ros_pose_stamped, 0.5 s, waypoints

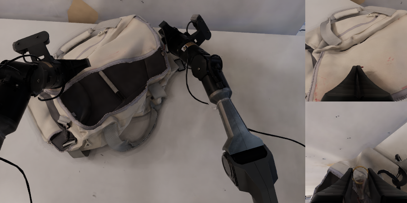R 655 2 124, 74 51 -45, -14 -53 -83, 23. L 442 241 232, 53 -5 -84, 29 -93 24, 0. Camera 84 -1 895, 41 3 -91, 8 -100 0
right_pose: {position: {x: 0.6551, y: 0.0018, z: 0.1236}, orientation: {x: -0.813, y: 0.250, z: -0.326, w: 0.413}}
right_gripper: {position: 0.0230}
left_pose: {position: {x: 0.4421, y: 0.2407, z: 0.2320}, orientation: {x: 0.944, y: 0.175, z: 0.269, w: 0.076}}
left_gripper: {position: 0.0000}

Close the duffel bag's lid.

right_pose: {position: {x: 0.6546, y: 0.0027, z: 0.1232}, orientation: {x: -0.813, y: 0.247, z: -0.327, w: 0.415}}
right_gripper: {position: 0.0000}
left_pose: {position: {x: 0.4296, y: 0.2197, z: 0.2320}, orientation: {x: 0.946, y: 0.145, z: 0.274, w: 0.092}}
